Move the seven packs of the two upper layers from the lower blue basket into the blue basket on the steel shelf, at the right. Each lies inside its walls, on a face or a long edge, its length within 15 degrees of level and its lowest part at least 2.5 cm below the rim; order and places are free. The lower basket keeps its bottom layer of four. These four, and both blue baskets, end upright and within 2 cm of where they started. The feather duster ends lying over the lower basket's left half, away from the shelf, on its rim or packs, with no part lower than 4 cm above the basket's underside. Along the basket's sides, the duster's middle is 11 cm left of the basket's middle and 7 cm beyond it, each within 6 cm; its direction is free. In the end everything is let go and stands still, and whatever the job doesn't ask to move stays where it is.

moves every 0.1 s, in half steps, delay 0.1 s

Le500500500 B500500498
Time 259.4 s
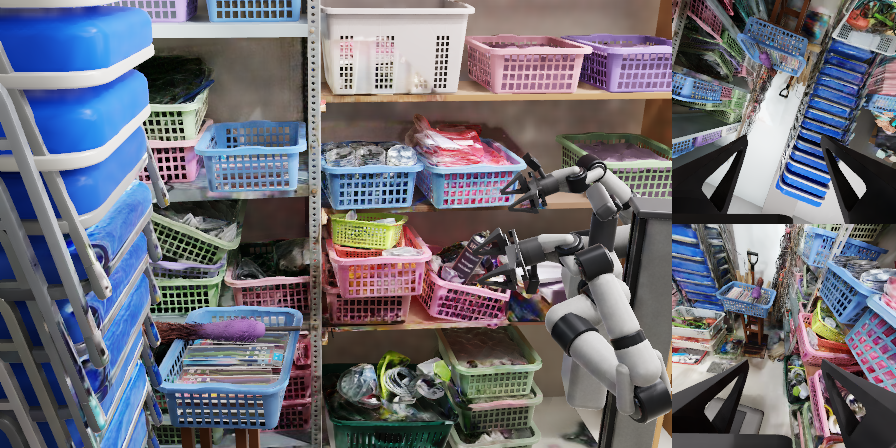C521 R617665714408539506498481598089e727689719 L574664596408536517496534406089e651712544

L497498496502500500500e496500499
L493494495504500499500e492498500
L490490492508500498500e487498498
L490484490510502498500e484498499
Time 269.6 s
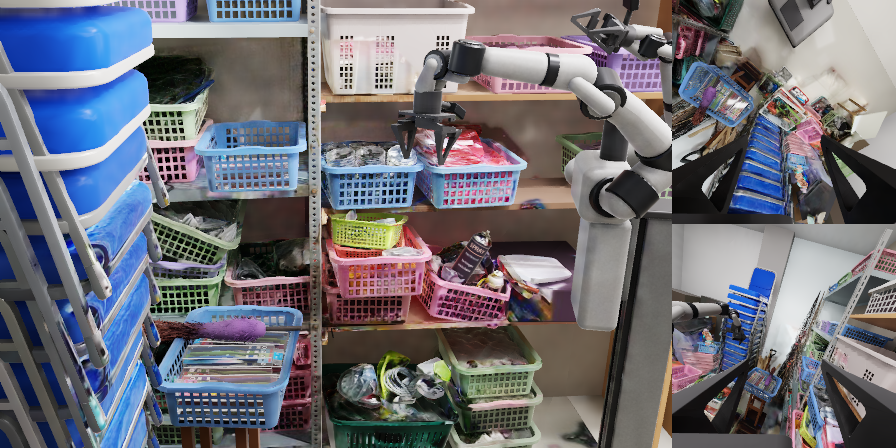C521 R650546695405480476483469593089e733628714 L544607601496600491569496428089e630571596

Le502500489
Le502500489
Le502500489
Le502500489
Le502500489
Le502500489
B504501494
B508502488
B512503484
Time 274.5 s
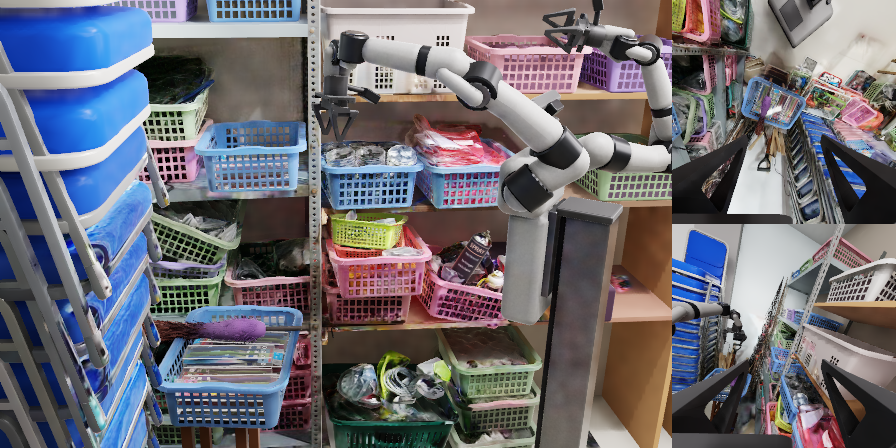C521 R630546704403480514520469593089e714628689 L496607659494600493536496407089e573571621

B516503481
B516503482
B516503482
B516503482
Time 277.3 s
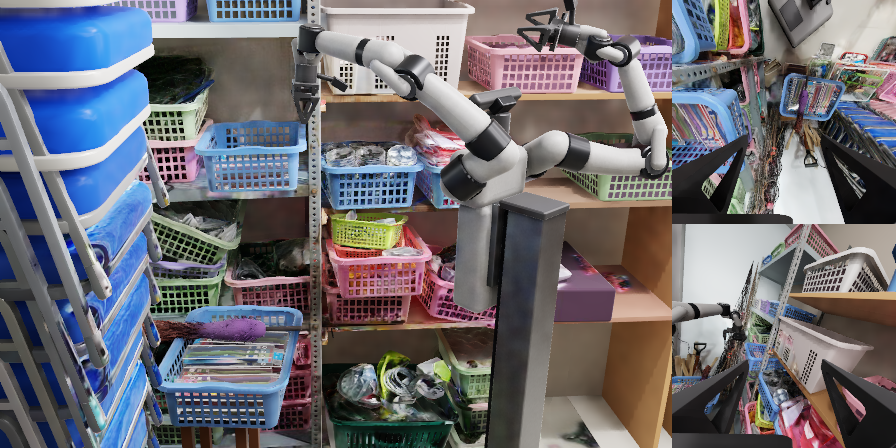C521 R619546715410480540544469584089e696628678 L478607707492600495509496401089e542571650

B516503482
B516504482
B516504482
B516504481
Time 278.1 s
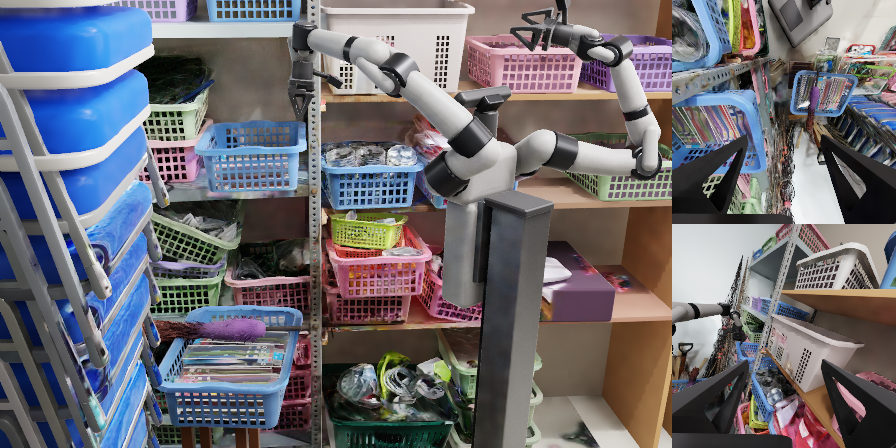C521 R616546719414480547551469580089e690628676 L475607722492600496502496400089e534571660

B516504482
B512503487
B508502493
hold
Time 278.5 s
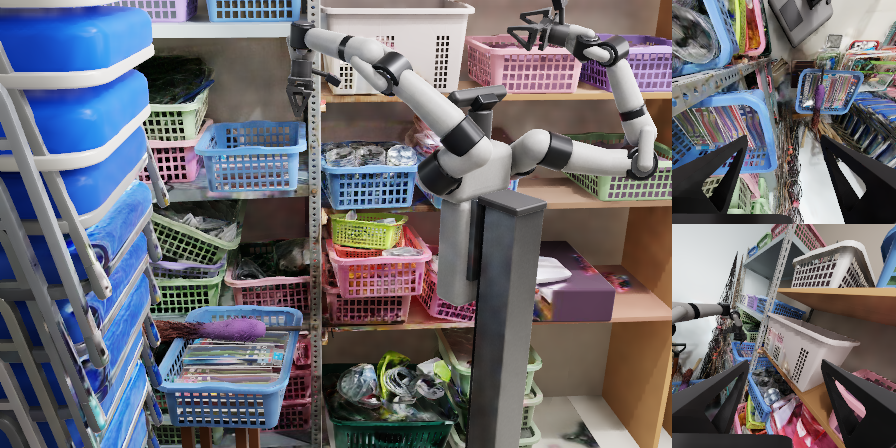C521 R615546721415480549553469579089e688628675 L475607728492600496498496400089e532571664

hold
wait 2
B506503500
B510506500
B513509500
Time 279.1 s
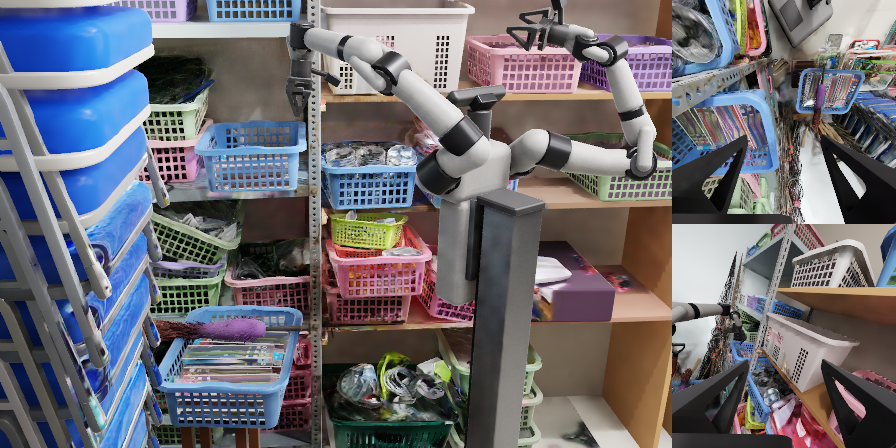C521 R615546721415480549553469579089e687628676 L474607729492600496498496400089e530571665

B515510500
B516510500
B516510500
B516510500
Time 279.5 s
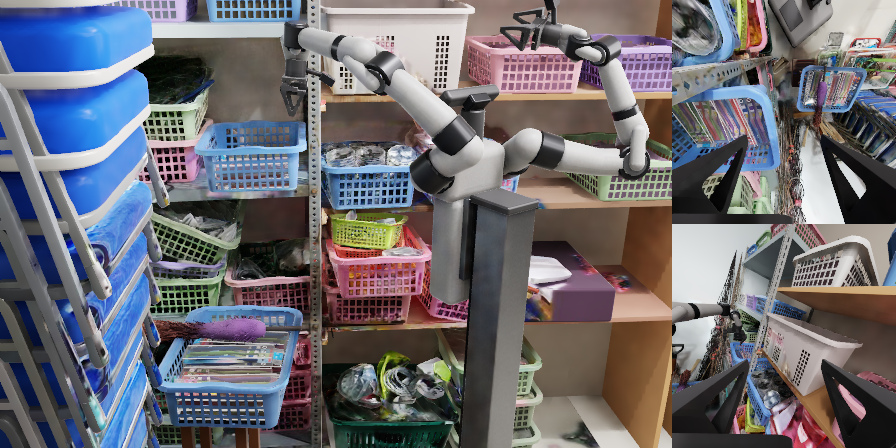C521 R610546723415480549553469579089e683628677 L470607731492600496498496400089e527571667

B516510500
B516510500
B516511500
B516511500
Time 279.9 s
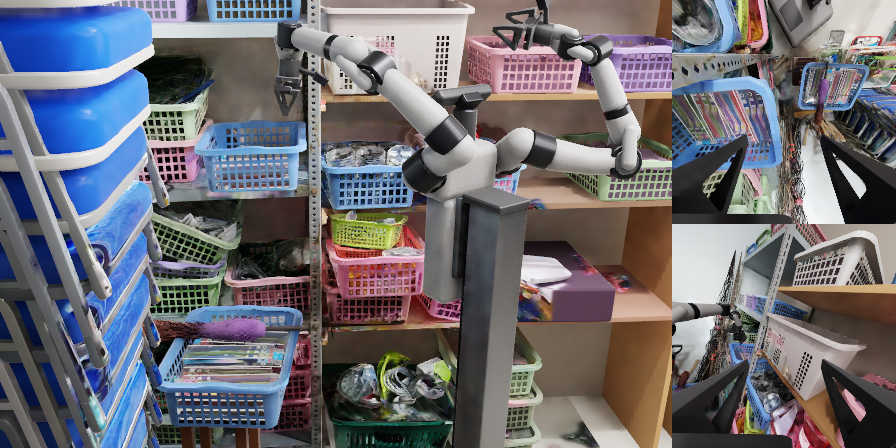C521 R606546725415480549553469579089e678628679 L465607733492600496498496400089e522571669

B516511500
B516510500
B515510500
B515510500
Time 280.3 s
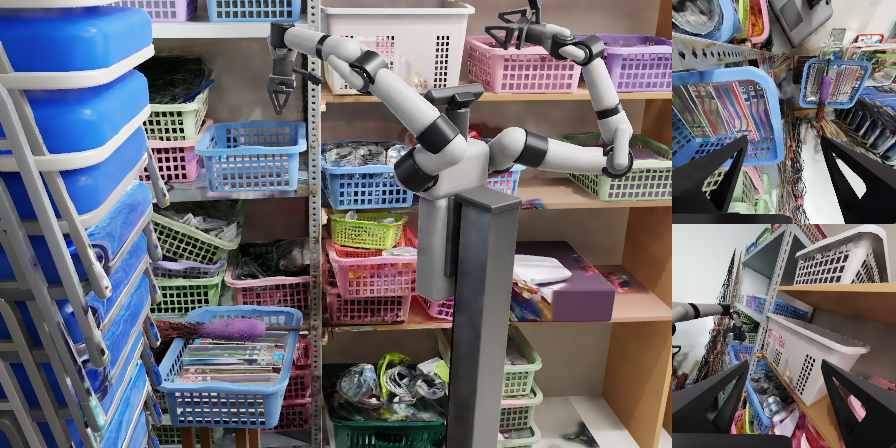C521 R601546727415480549553469579089e674628681 L461607734491600496498496400089e518571670

B515510500
B516510500
B516510500
B516511500
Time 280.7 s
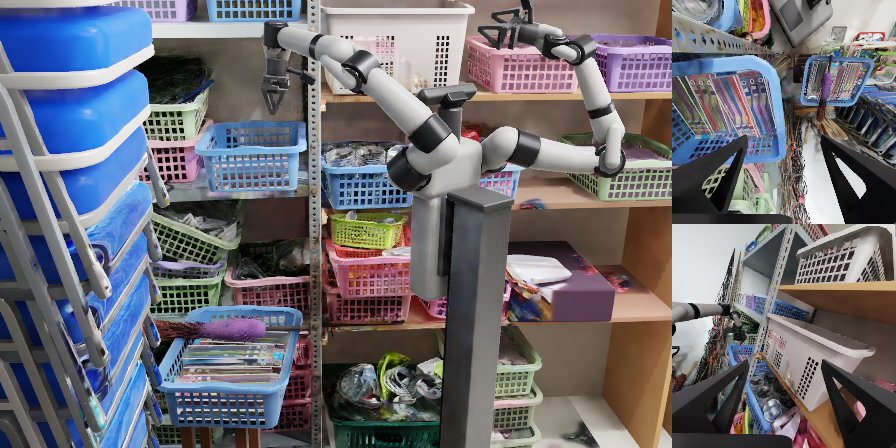C521 R597546728415480549553469579089e670628682 L456607736492600496498496400089e513571672

B516511500
B512508500
B508505500
hold
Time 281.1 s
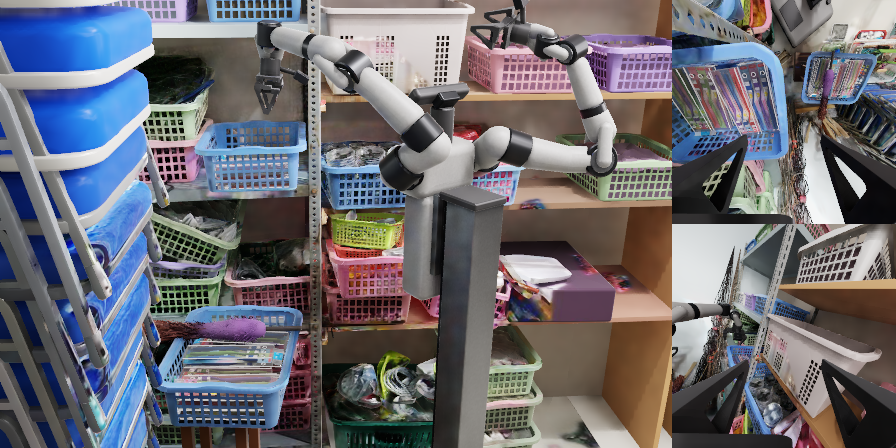C521 R593546730415480549553469579089e666628684 L452607738492600496498496400089e510571674

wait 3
L497502498e498500499
L487514494501496498500e491502496
L477530484501494496500e483506493
L462552474498490492500e472510488
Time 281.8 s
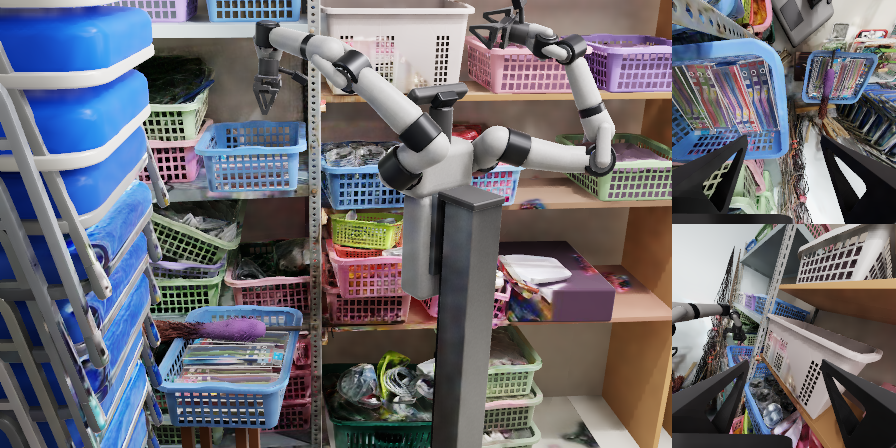C521 R593546730415480549553469579089e666628684 L451609737492600497499496400089e508571673

L455570467498488492500e464514485
L449586458498488492500e458518479
L445596449498486489500e455522474
L443608438498484489500e451528469
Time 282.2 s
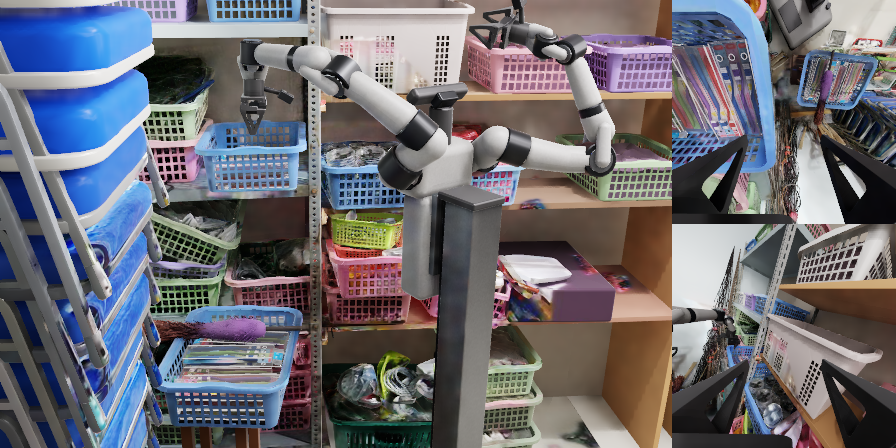C521 R593546730415480549553469579089e666628684 L440625729498600494507494400089e500575669

L444624426497484491500e450532464
L446630418498484492500e451534458
L453638408498484492500e452538456
L461640399497486493500e457540449
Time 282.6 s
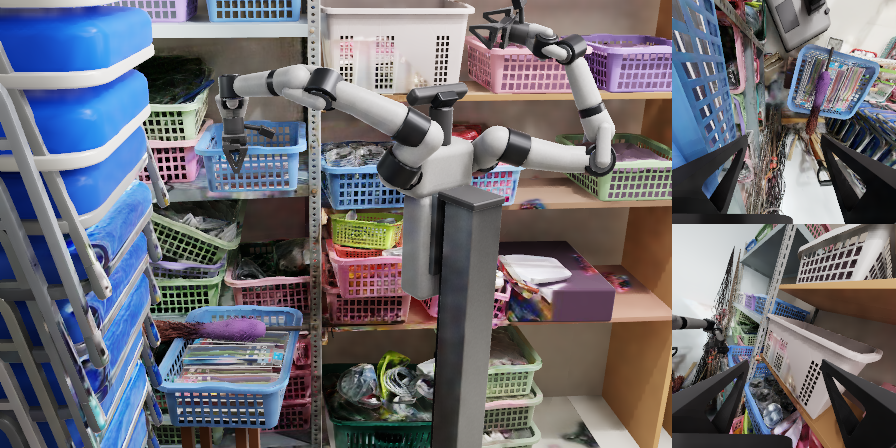C521 R593546730415480549553469579089e666628684 L431647715503600492515492402089e492581663

L470640393496486495500e462542446
L481638388498488496500e469542443
L489634380498490499500e476542438
L498626378499492502500e485540437
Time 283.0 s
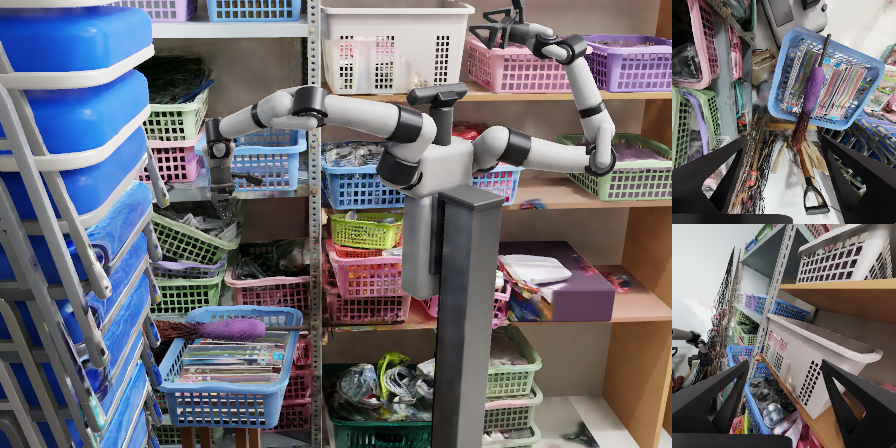C521 R593546730415480549553469579089e666628684 L425679690506599490523489403089e485590650

L506616376501494503500e493536435
L513606376501496506500e502532436
L518592377500498507500e509526436
L524578381502500508500e516520441
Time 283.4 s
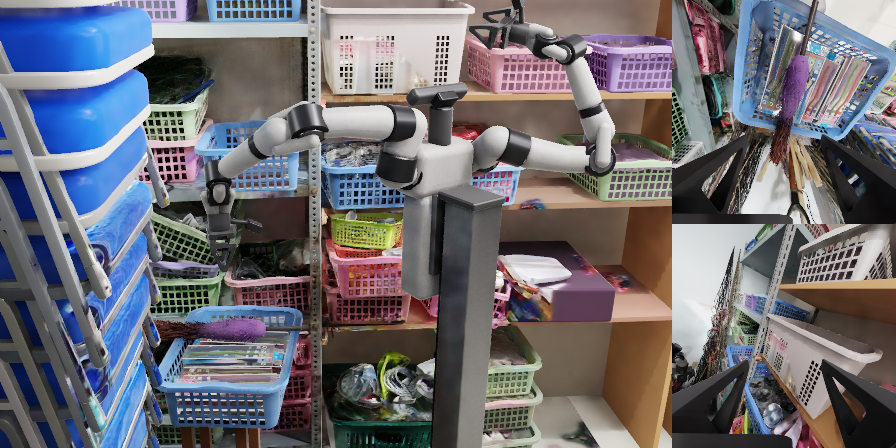C521 R593546730415480549553469579089e666628684 L427701666501599490524490403089e485596638

L526564385502502508500e523514443
L530550387501504510500e528508447
L531538393499506512500e531500454
L536528399501508510500e535494459
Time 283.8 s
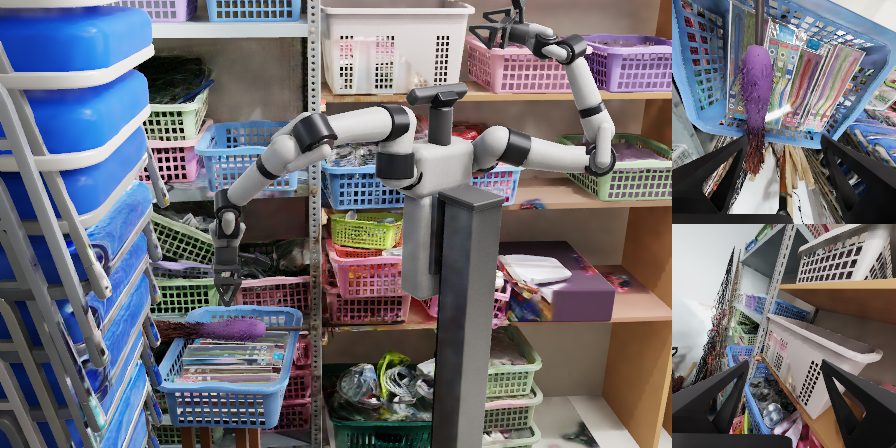C521 R593546730415480549553469579089e666628684 L431711647495599491521492402089e488599628

L532514413501510510500e535490466
L528502422501512510500e536486471
L530496431501512510500e534482477
L527490434499512509500e533480483
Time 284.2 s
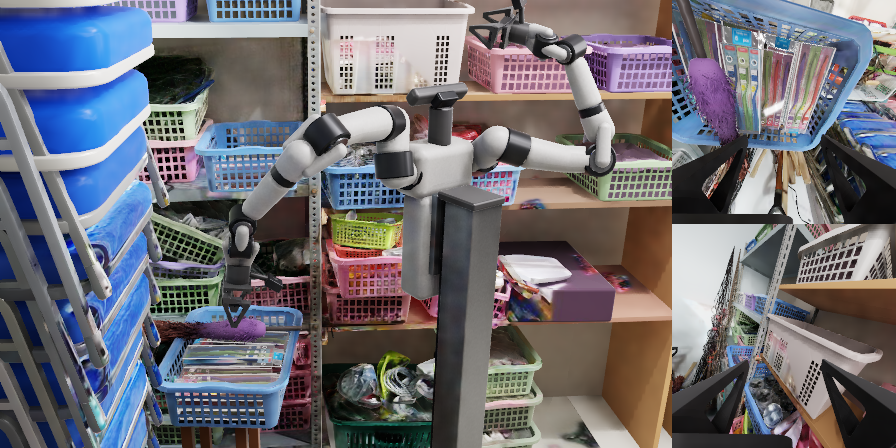C521 R593546730415480549553469579089e666628684 L438714629486599493511494401089e496597621

L528488444498512506500e529480488
L524486453498510506500e526482491
L516484465500510507500e523482494
L513486473499510504500e517486497
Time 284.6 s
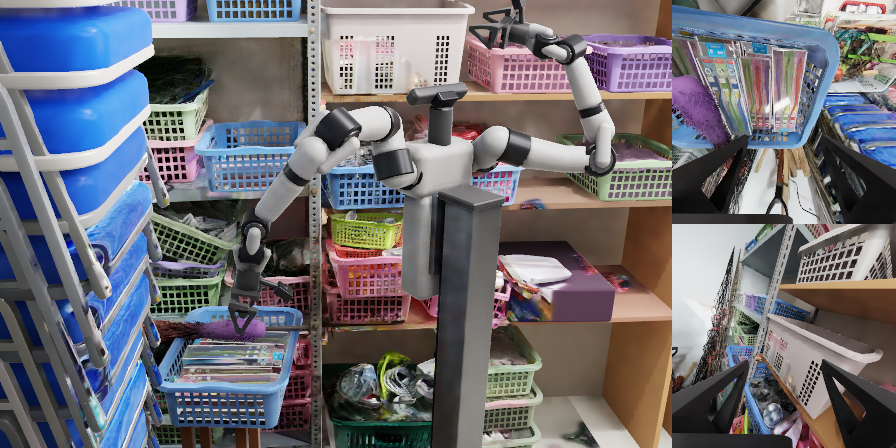C521 R593546730415480549553469579089e666628684 L444712619481598493503494400089e501594619

L508488481499506502500e511488498
L503492492e507492500
L500494500e503496499
L499496502
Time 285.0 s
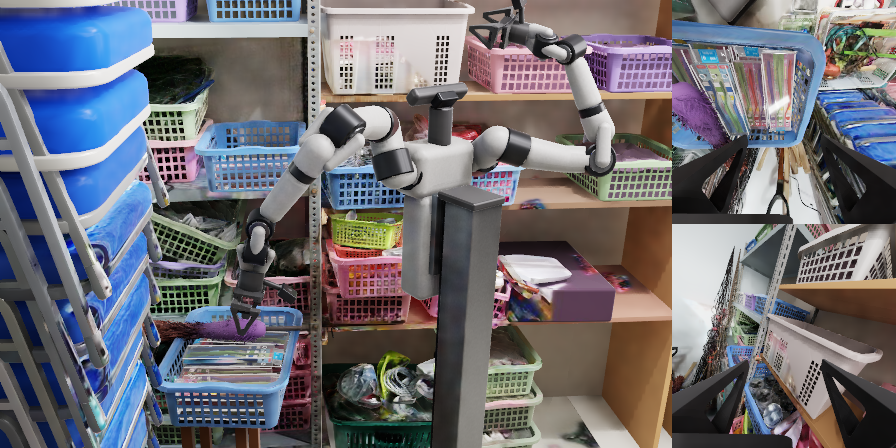C521 R593546730415480549553469579089e666628684 L445711616481598493501493400089e503593619

L498496503
L498496503
L498496503
hold
hold
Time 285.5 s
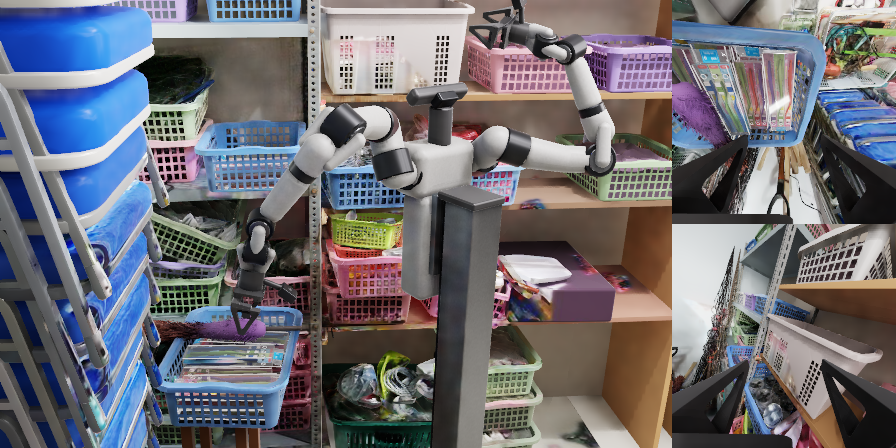C521 R593546730415480549553469579089e666628684 L445710617480598493500493400089e501593619

hold
L490526501
L479556498502502501500
L487546501
L489546505
L479558498
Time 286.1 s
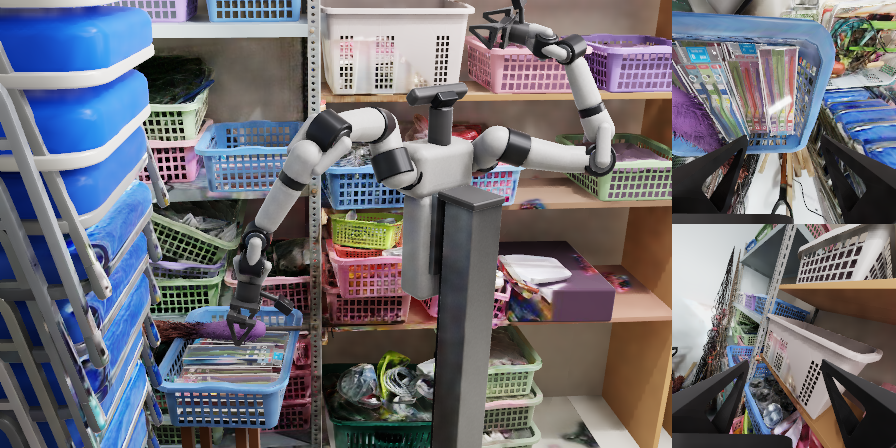C521 R593546730415480549553469579089e666628684 L441718617479598495499494400089e493598624

L483568500
L486570507499502497495
L481570499498500499495
L485566497
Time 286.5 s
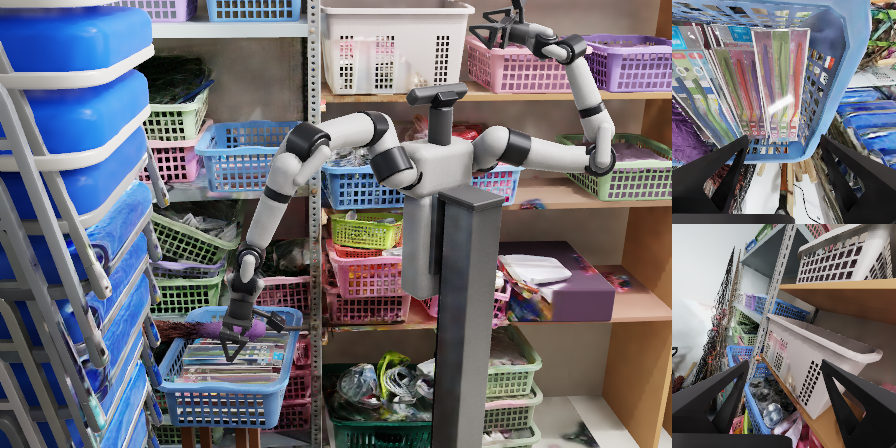C521 R593546730415480549553469579089e666628684 L436732616479598494499494400084e482608631

L484566502
L476568503
L486552503
L498540503
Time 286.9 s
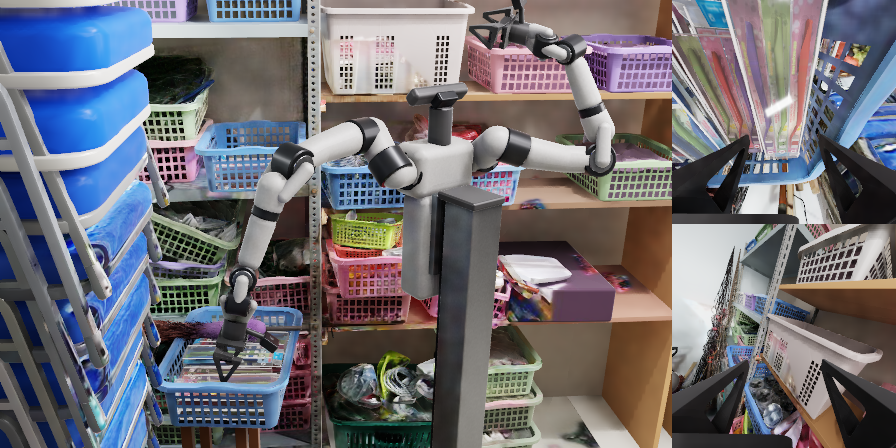C521 R593546730415480549553469579089e666628684 L433745617480598494499494400084e475620638

L490534501
L485534497
L492538504
L498524503502500501471
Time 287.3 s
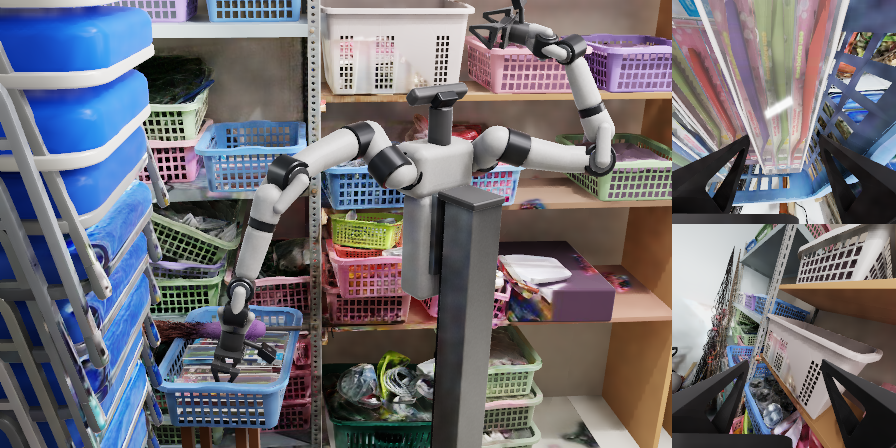C521 R593546730415480549553469579089e666628684 L431751616480598494499493400084e472626640

L499508502502500501471
L497500501499500502484
L496500499499500502485
L496498499499498502485
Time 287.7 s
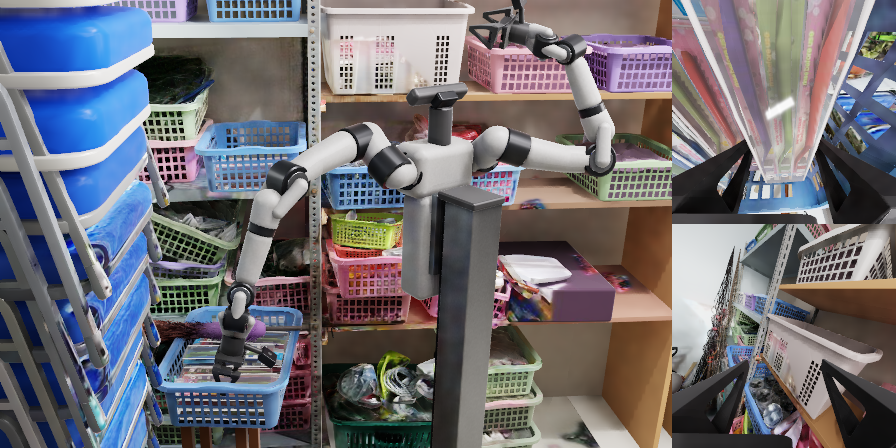C521 R593546730415480549553469579089e666628684 L432752617480598495499494400071e472627640

L495470497
L494442494
L490408493
L491392489
L489386491
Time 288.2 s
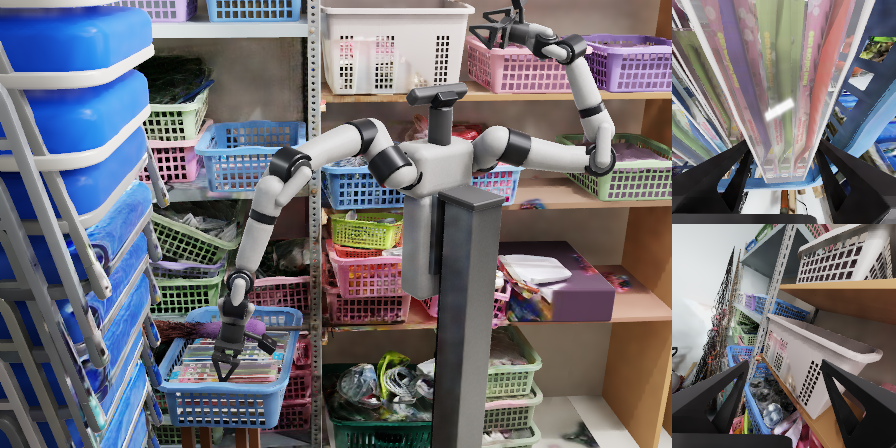C521 R593546730415480549553469579089e666628684 L432738617480598495499495400071e477616636

L492390494
L496408495
L496424495
L498460496
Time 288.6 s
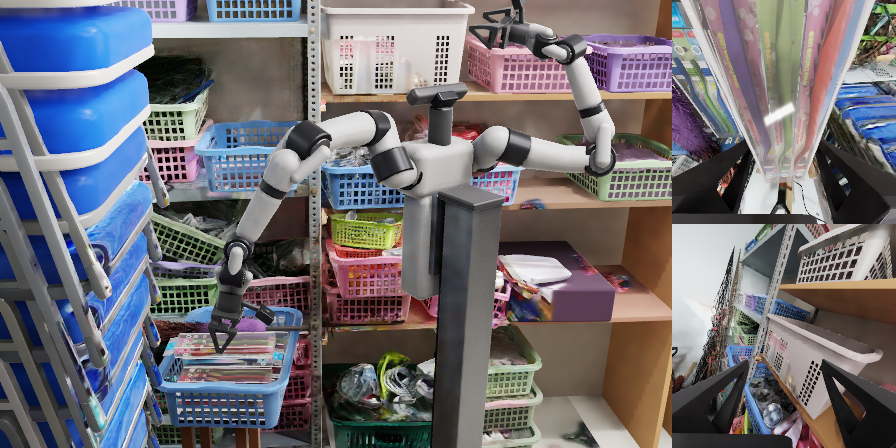C521 R593546730415480549553469579089e666628684 L432721616480598494500494400071e485603629

L493482500
L497496501
L496496502
L496496502
L496496502
L496498502
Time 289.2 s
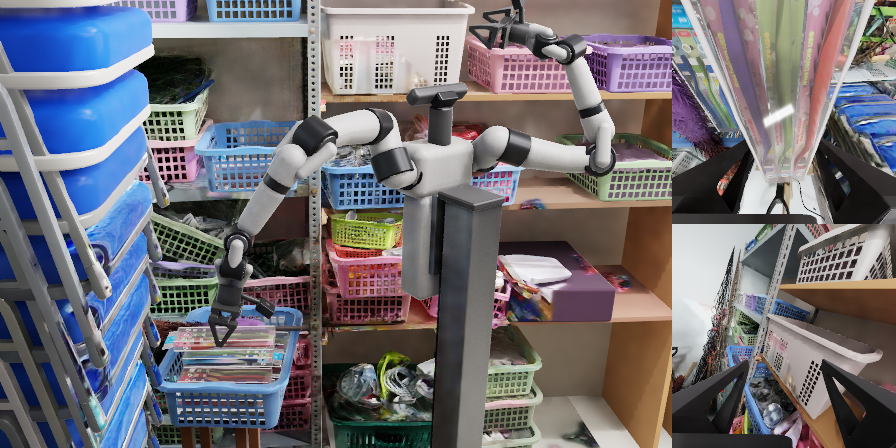C521 R593546730415480549553469579089e666628684 L431719616479598494500494400071e488600626

hold
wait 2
L502468530
L504440558503500499490
L498416578509500504490
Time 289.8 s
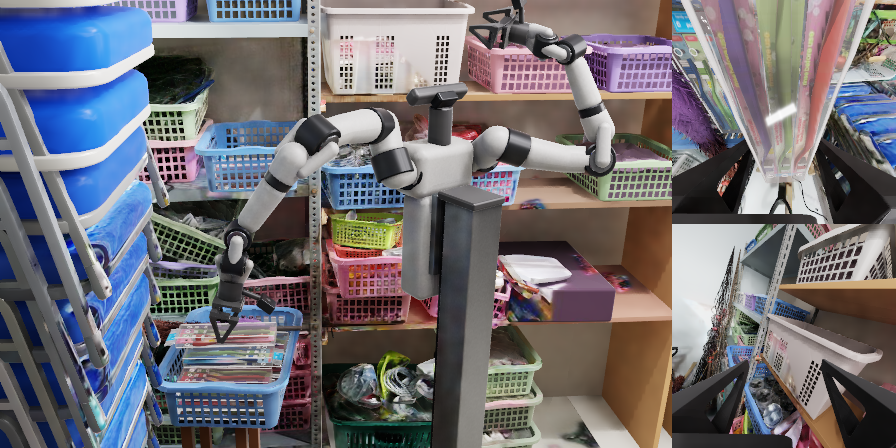C521 R593546730415480549553469579089e666628684 L432714623481598495499495400071e492598624

L502412569506498502490
L508414570506496502490
L505414578506496502490
L508416578507498500490
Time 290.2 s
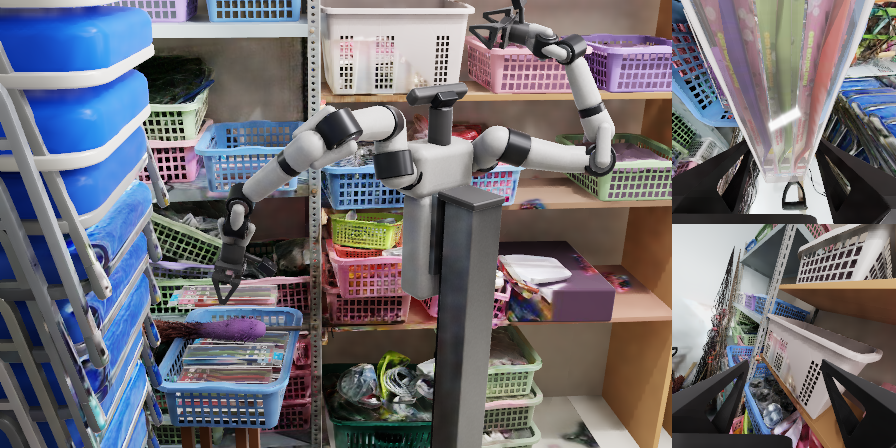C521 R593546730415480549553469579089e666628684 L432696639479598497499497400071e502593618

L506416577507498500490
L509418576507498500490
L508418578507498500490
L508418578506498499490
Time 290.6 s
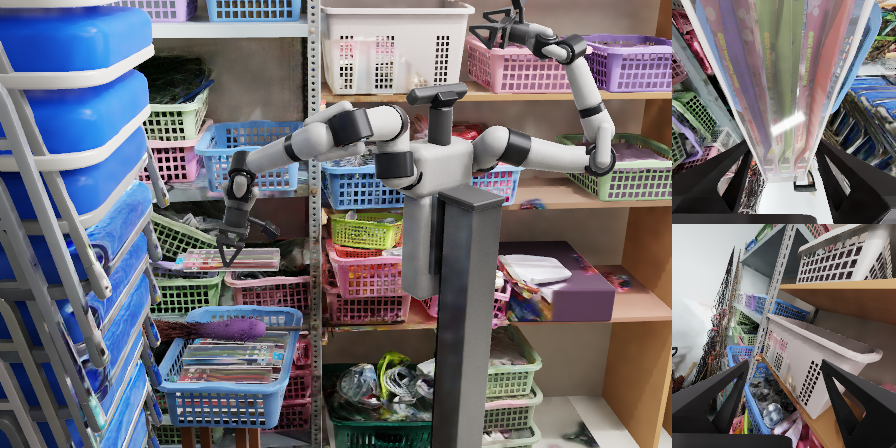C521 R593546730415480549553469579089e666628684 L433679655479598501500501400071e507592615

L508418578506498499490
L509420580
L510420582506500499490
L510420586507500500490
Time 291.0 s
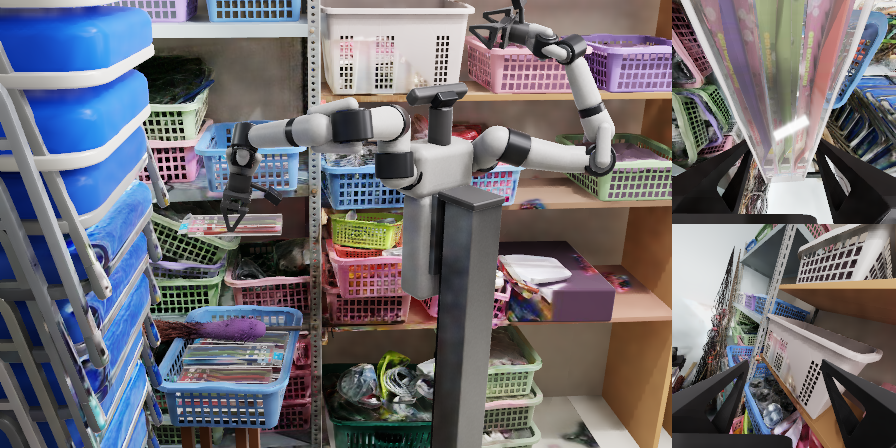C521 R593546730415480549553469579089e666628684 L434662670479598503501504400071e507590615

L508420585507500500490
L508420585506500499490
L508420585506500499490
L509420588507500500490
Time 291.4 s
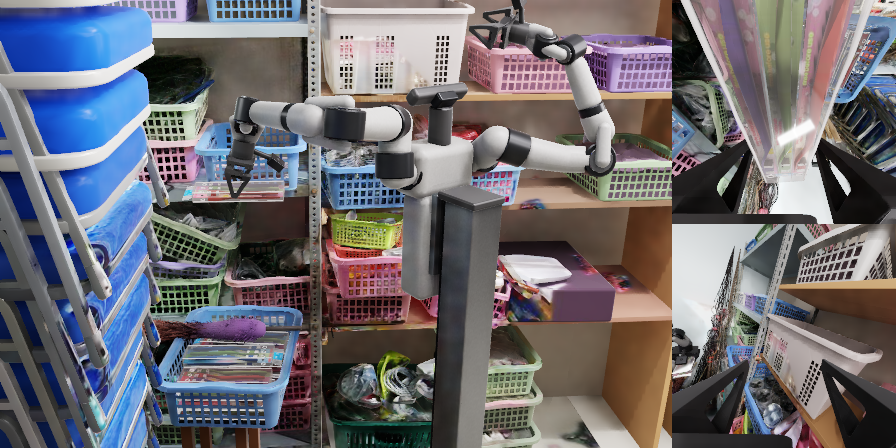C521 R593546730415480549553469579089e666628684 L435645687479597507502507400071e502590618

L508420585507500500490
L509424590506500499490
L505430593507500497490
L506452588507500497490
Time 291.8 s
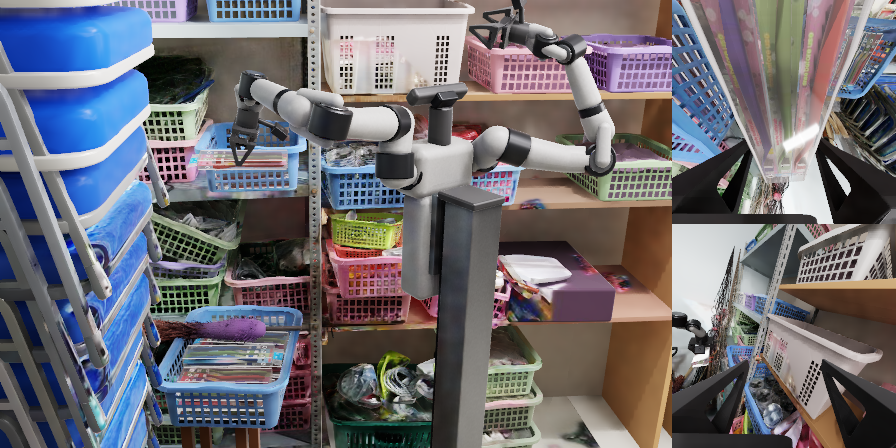C521 R593546730415480549553469579089e666628684 L437629705478597510502511401071e494590624

L504470577
L503478572504500498490
L503484550
L502496552504500498490
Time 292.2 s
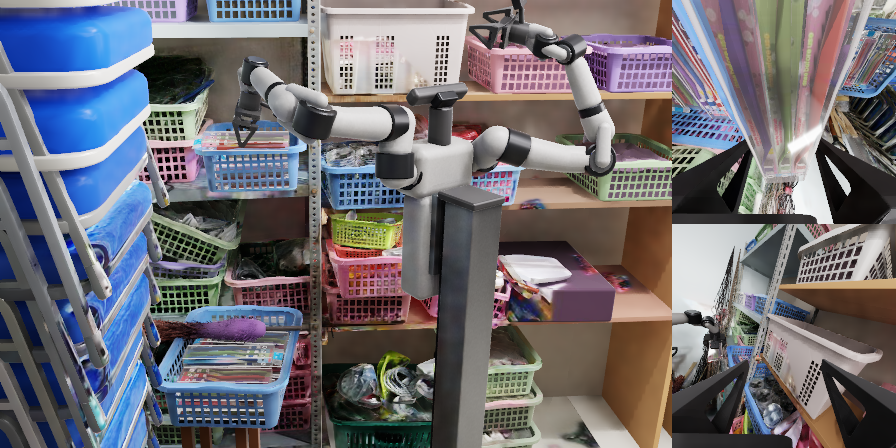C521 R593546730415480549553469579089e666628684 L438623719478597514501514401071e486590632

L498498561
L499496577504498498490
L502502554
L499504552504498498490
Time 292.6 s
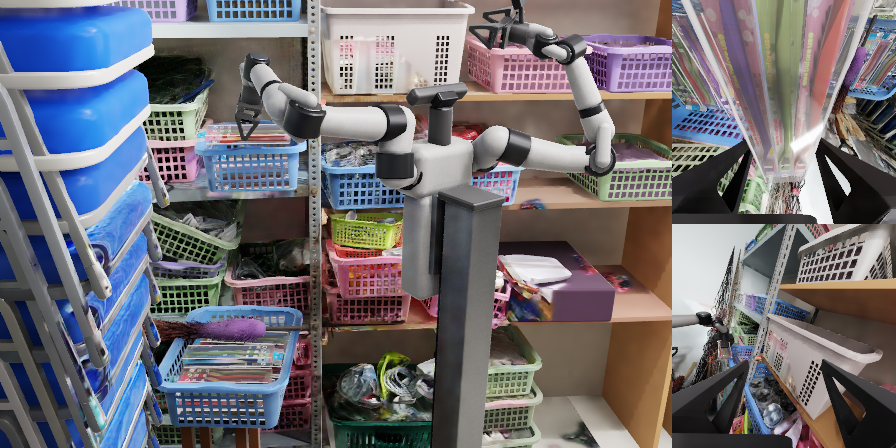C521 R593546730415480549553469579089e666628684 L438622731479596516501516401071e481592640

L493502560
L496502574504498501490
L505508554
L502506554502500497490
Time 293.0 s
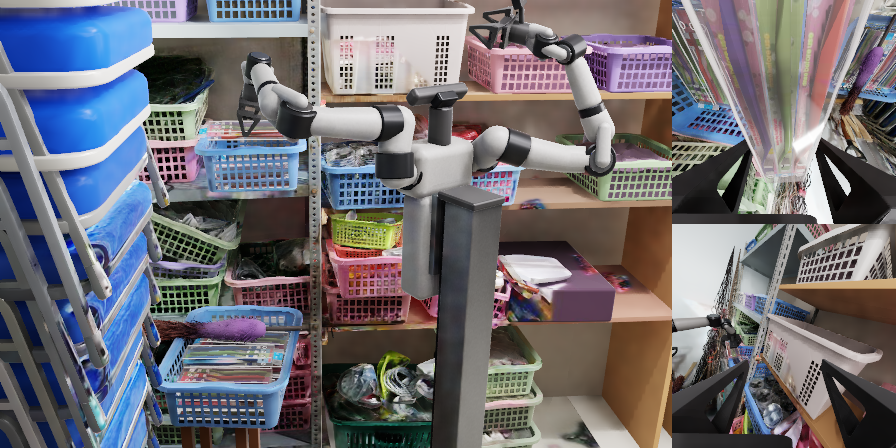C521 R593546730415480549553469579089e666628684 L438623743478596518502518402071e476594649

L494502563504496498490e494496556
L499502577506498499490e495492564
L507496558
L505486561507502500490
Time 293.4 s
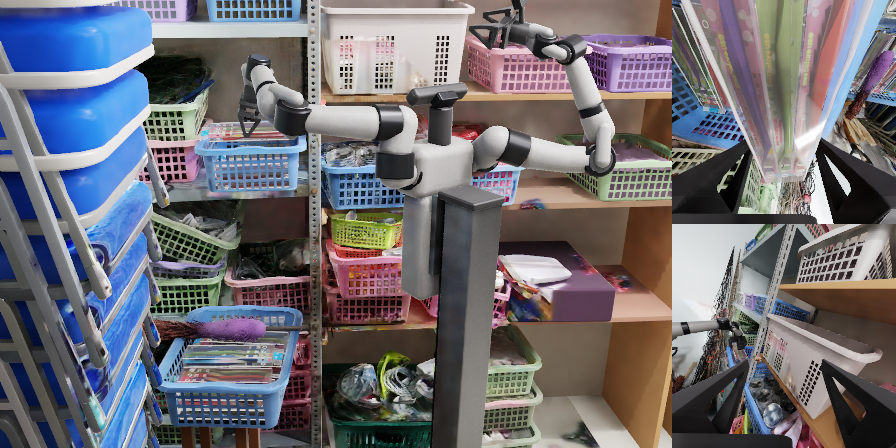C521 R593546730415480550553469579089e666628684 L438624754479596518504519402071e475594660

L496490567507498500490
L499500577506498499490e503496567
L508508556e510490550
L505500557504500501490
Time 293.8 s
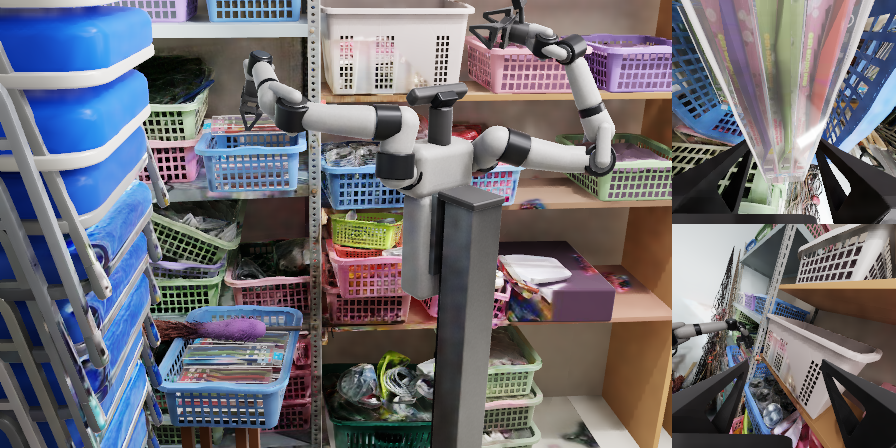C521 R593546730415480550553469579089e666628684 L436625766479596519506520402071e475595671

L499486569508500503490
L499492581509500501490
L507504558
L508514556e523494556
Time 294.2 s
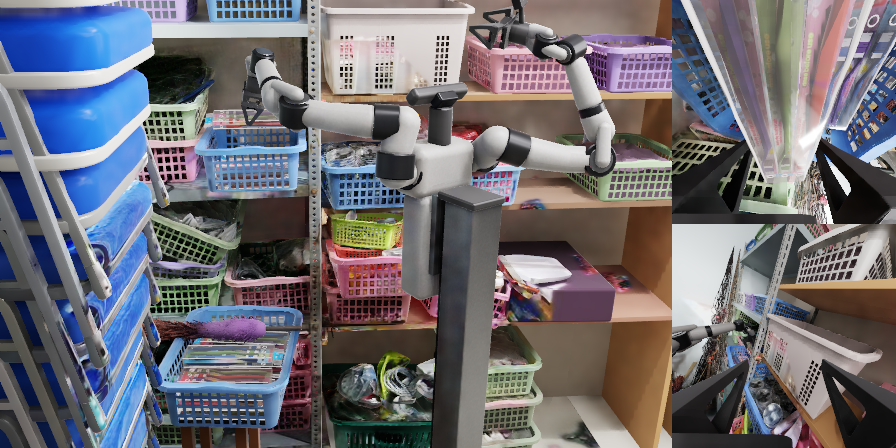C521 R593546730415480550553469579089e666628684 L437622778477595523505525403071e477595682

L499512567503500499490e532492572
L503504579504498501490
L516496559506504499490
L517526540501504498490
